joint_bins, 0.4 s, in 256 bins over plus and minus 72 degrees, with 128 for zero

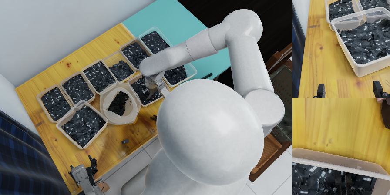R joints 87 36 -122 -93 -28 -32 50, 379 -165 29, -1 -1 -100, -13 99 -1, 6. L joints 56 15 -10 -128 -14 9 -8, 299 259 107, 89 -13 -44, -15 -99 0, 71. Camera 16 159 1137, 31 -25 -92, -63 -78 0

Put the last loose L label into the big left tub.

143 126 135 122 155 129 146 0 128 128 128 128 128 128 128 255
